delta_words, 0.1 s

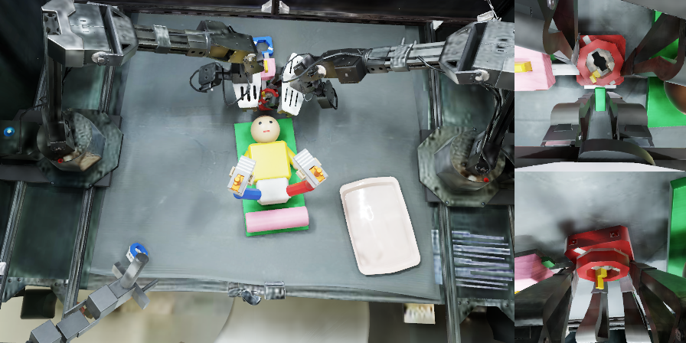R 44 880 454, -47 88 9, -19 -1 -98, 43. L -6 895 451, -1 100 -1, 6 -1 -100, 13. Camera 909, 1 96 28, 100 -1 0

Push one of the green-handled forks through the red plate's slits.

R left 2 down 1 near 3 tipaway 0 close 43 L right 15 up 2 near 1 tipright 2 close 13
